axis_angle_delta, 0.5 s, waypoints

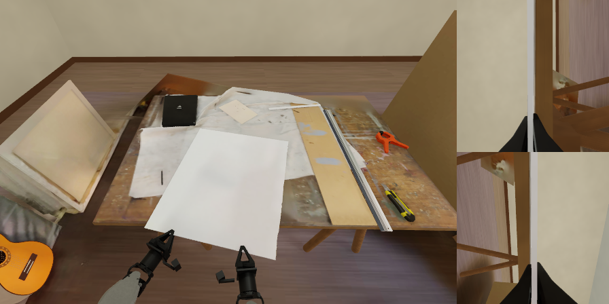R 503 10 5, 100 7 0, 0 0 100, 4. L 570 286 4, 88 -48 0, 0 0 -100, 4. Base. Camera 158 58 850, 71 0 -70, -1 -100 -1

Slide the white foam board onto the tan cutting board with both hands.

right position: 0.3 -3.1 2.8; rotation: -0.55 0.76 0.36 1.7; gripper: 0.0
left position: 0.0 -3.0 2.2; rotation: -0.54 0.64 0.55 1.6; gripper: 0.0
base: 0.0 0.0 0.0
